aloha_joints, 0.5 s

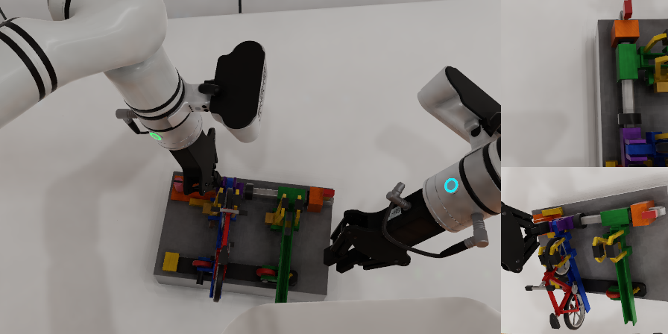R joints 24 91 -102 -100 83 86 54, 245 -80 160, -9 61 -79, -33 -77 -55, 13. L joints -75 -98 -43 -48 -89 72 -117, 383 54 93, -4 -20 -98, -98 22 -1, 0. Camera 87 33 753, 42 -4 -91, -10 -100 0
[-1.308, -1.703, -0.757, -0.830, -1.552, 1.249, -2.038, 0.00, 0.416, 1.590, -1.776, -1.738, 1.448, 1.502, 0.945, 0.20]

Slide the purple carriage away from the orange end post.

[-1.323, -1.732, -0.756, -0.783, -1.552, 1.252, -2.026, 0.00, 0.416, 1.590, -1.776, -1.738, 1.448, 1.502, 0.945, 0.18]
